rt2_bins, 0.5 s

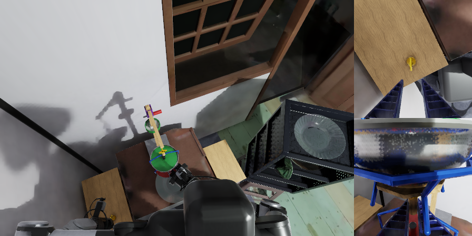R 347 124 262, 67 74 -1, 74 -67 1, 15. L 92 441 124, 27 -3 -96, -12 -99 0, 33. Camera 48 59 1342, 46 -1 -89, -4 -100 -1

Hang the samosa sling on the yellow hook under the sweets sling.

0 123 126 126 128 128 128 255 128 128 128 128 128 128 178
